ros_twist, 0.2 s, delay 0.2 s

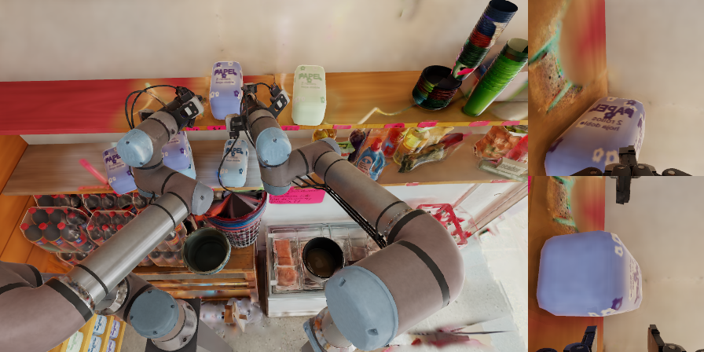R 558 44 488, 93 24 -29, 30 -1 95, 48. L 553 194 491, 90 -33 -28, 29 -1 96, 0. Camera -160 0 1096, 57 0 -82, -2 -100 -1

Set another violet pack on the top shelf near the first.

right_twist: {linear: {x: -0.020, y: 0.034, z: -0.046}, angular: {x: 0.00, y: 0.00, z: 0.00}}
right_gripper: {position: 0.041}
left_twist: {linear: {x: -0.021, y: 0.035, z: -0.047}, angular: {x: 0.00, y: 0.00, z: 0.00}}
left_gripper: {position: 0.000}
